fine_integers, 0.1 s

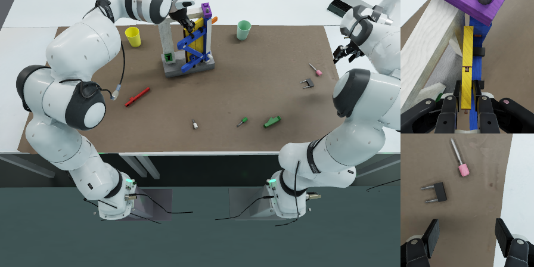R 505 -655 184, 10 1 -100, 8 -100 0, 69. L 580 50 303, 25 -27 -93, -74 -67 0, 20. Camera -226 3 1034, 40 0 -92, -1 -100 0
50454,-65515,18378,-31306,-1240,-1520,6870,57965,4991,30273,26932,-11879,5235,2025

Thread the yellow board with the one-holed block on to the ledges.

50446,-65526,18374,-31302,-1254,-1512,6894,57843,4922,30316,26979,-11767,5269,2520
